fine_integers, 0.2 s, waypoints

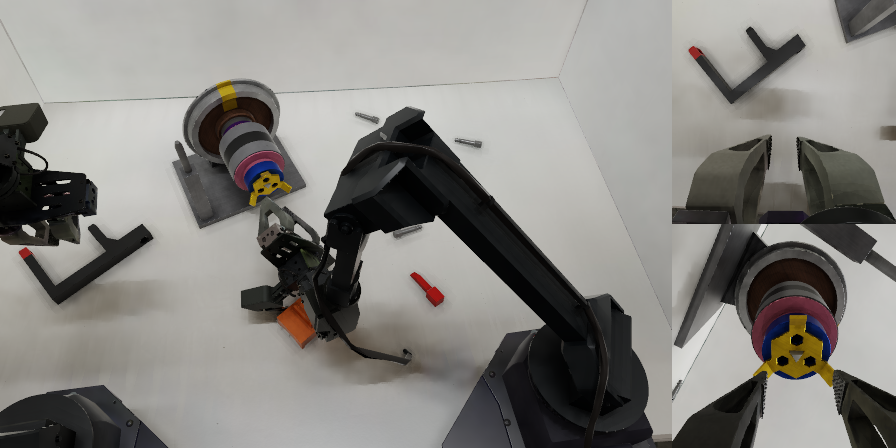R 332 28 107, 95 30 1, -16 47 87, 42. L 258 295 204, 16 1 -99, -1 -100 -1, 21. Camera -119 -3 715, 56 -8 -83, -15 -99 -1
33245,2795,10746,5990,15478,10522,4234,25850,29490,20432,-31223,198,-2484,2099

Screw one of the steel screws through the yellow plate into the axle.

33039,1362,11776,6864,15124,10585,3010,25866,29492,20448,-31221,184,-2510,2154
